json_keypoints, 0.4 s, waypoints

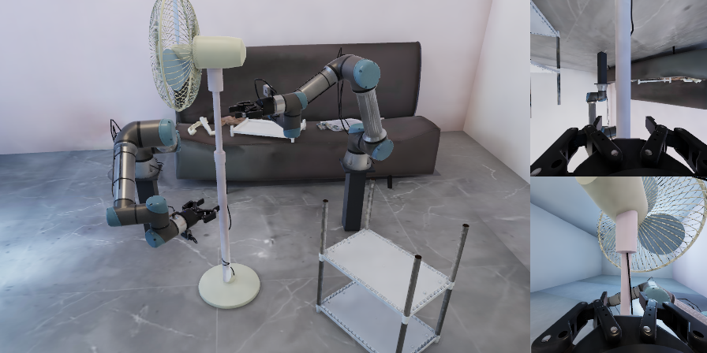R -427 66 589, -38 93 0, 93 38 0, 68. L -504 178 209, 75 -66 0, 66 75 1, 87. Camera -2048 6 1205, 87 -3 -49, -5 -100 -2
{"right": {"points": [-381.2, -45.0, 588.9, -467.1, 49.5, 588.7, -386.0, 82.7, 588.6]}, "left": {"points": [-594.0, 257.3, 209.5, -468.4, 218.6, 209.5, -539.0, 137.9, 208.8]}}

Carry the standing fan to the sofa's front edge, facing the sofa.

{"right": {"points": [-412.5, 32.5, 589.1, -498.5, 127.0, 588.8, -417.4, 160.1, 588.9]}, "left": {"points": [-537.4, 208.2, 212.1, -411.7, 169.5, 211.5, -482.4, 88.8, 211.2]}}
